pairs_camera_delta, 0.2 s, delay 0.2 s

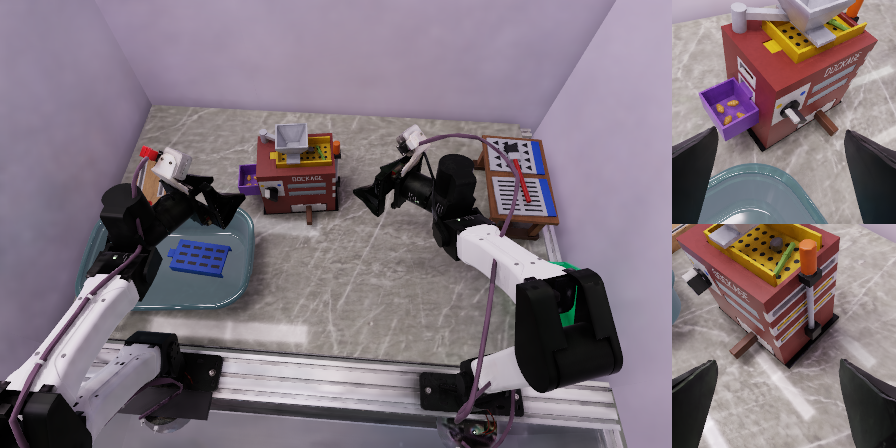R 77 -95 806, -75 -48 46, 66 -58 48, 86. L -226 -72 762, 56 -65 51, 83 40 -40, 86. Camera 849, 1 -50 -87

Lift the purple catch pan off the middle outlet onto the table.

R: position x=-1 y=-34 z=-9 rotation rx=+8.4 ry=-3.3 rz=-2.8 | L: position x=-7 y=-5 z=+3 rotation rx=+6.9 ry=-4.4 rz=+0.2
